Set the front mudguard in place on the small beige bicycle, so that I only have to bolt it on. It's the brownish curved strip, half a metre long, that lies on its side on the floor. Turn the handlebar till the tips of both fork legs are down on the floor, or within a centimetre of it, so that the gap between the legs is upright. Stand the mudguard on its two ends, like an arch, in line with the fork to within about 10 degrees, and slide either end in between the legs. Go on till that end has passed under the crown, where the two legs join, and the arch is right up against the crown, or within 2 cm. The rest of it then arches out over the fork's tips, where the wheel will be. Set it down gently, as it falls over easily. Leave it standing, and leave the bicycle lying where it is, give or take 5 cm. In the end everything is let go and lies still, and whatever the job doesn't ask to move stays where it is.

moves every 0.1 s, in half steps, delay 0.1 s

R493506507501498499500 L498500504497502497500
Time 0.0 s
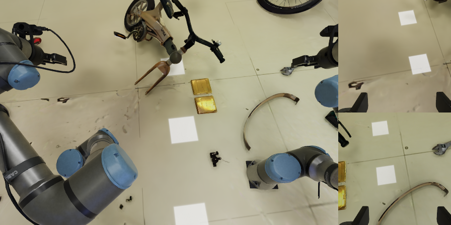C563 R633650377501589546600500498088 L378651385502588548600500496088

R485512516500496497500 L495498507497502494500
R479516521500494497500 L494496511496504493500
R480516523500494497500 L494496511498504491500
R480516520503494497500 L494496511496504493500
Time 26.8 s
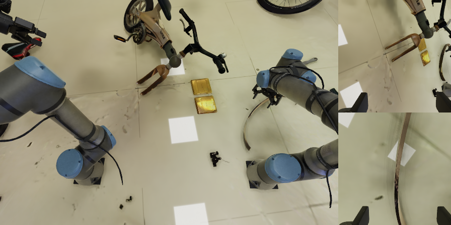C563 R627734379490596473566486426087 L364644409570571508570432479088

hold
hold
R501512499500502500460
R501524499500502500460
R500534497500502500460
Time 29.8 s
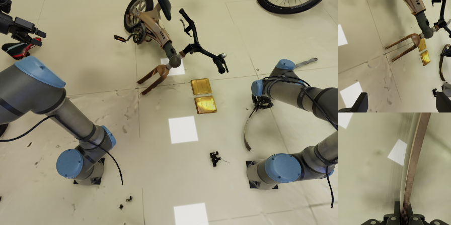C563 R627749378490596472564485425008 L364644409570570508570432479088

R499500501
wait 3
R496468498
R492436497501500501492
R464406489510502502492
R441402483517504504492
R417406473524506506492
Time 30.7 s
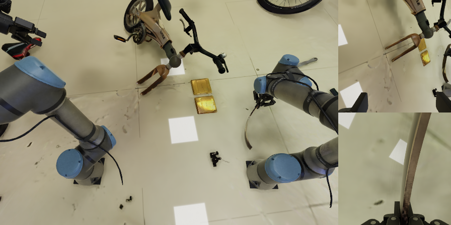C563 R624738377489596476564488424008 L364644409570570508570432479088

R412412471525508507492
R407416468525508507492
R408414469525508507492
R407416468525508507492
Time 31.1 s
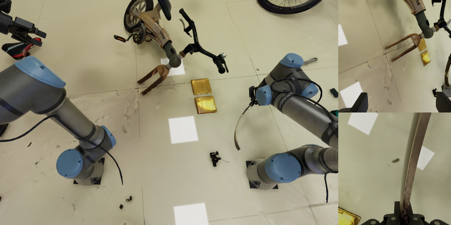C563 R607721372484598491560503420008 L364644409570570508570432479088

R408416469527508506492
R408416469527508506492
R408414469525508507492
R407414468525510507492
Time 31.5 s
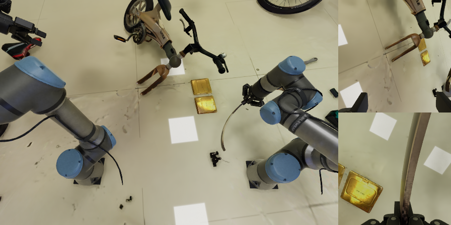C563 R588703365480597511555521419008 L364644409570570508570432479088

R408416469525510507492
R408414469527508506492
R408414469525508507492
R403418469528508507492
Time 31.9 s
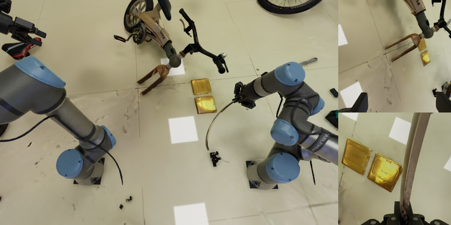C563 R571688360477593528550536421008 L364644409570570508570432479088

R400424472529510509492
R423452480525508507492
R451476490518506505492
R472494496513504502492
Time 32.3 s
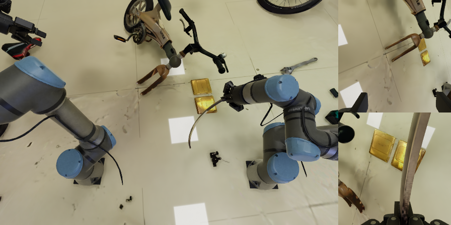C563 R557678356475587542544549425008 L364644409570570508570432479088

R471496494513504502492
R469496495513504502492
R469496495514504504492
R479498497510502502492
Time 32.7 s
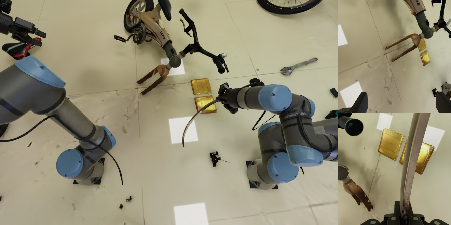C563 R551677355475583550541556428008 L364644409570570508570432479088

R478500496510504502492
R475500499511504503492
R468502497514504504492
R469502498514504504492
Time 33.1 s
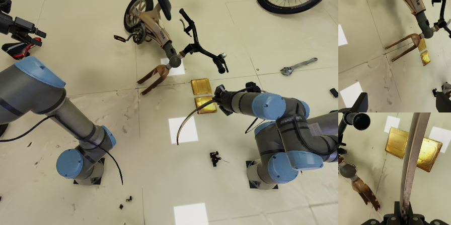C563 R547676354474579556538562431008 L364644409570570508570432479088

R468500497513504502492
R469502495513504502492
R470502497513504502492
R470502497514504504492
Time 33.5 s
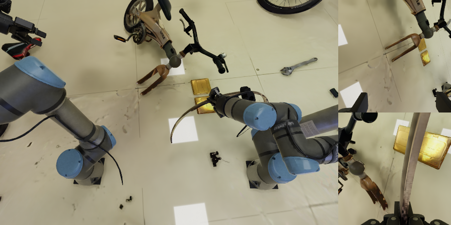C563 R541676354474573563535568436008 L364644409570570508570432479088

R468500497514506504492
R469500495514504504492
R469500495514504504492
R470500497514504504492
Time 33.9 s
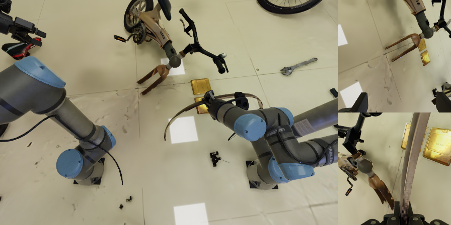C563 R534676353474566571531575441008 L364644409570570508570432479088

R469502495513506502492
R470502497513504502492
R468498497514504504492
R468498497514504504492
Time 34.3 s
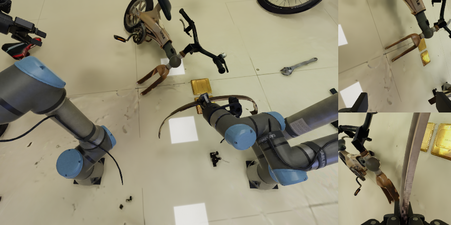C563 R530676352475560576529579446008 L364644409570570508570432479088

R466500495515504502492
R469498495513504502492
R470498497514504504492
R470498497514504504492
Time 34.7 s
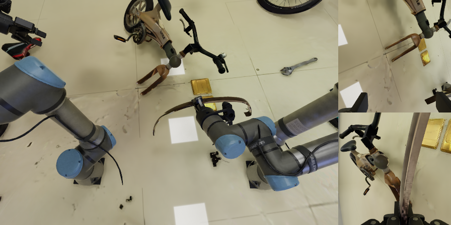C563 R523676352477552582526585453008 L364644409570570508570432479088

R468500497514504504492
R469498495513504502492
R472498496511504503492
R475498496511504503492
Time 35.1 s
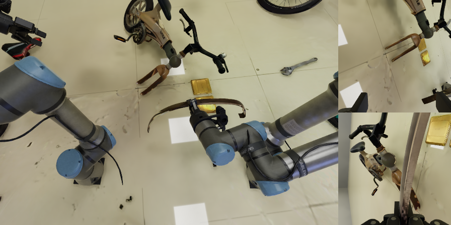C563 R518676351478545587523589460008 L364644409570570508570432479088

R479500497510504502492
R480498499510502502492
R482498498507502502492
R482498498507502502492
